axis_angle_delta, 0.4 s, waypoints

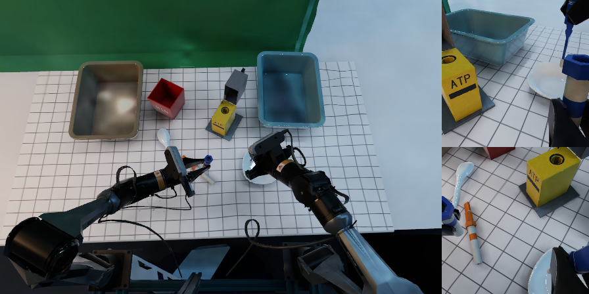R 296 -144 182, 59 40 -70, 51 -86 -6, 15. L 275 2 139, 37 -89 -26, -92 -39 0, 16. Camera 73 -32 878, 33 -2 -94, -3 -100 1

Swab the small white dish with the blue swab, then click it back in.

right position: -0.7 8.0 9.7; rotation: 0.40 -0.03 0.92 21.5; gripper: 0.0
left rotation: -0.26 0.64 0.73 0.1; gripper: 0.0
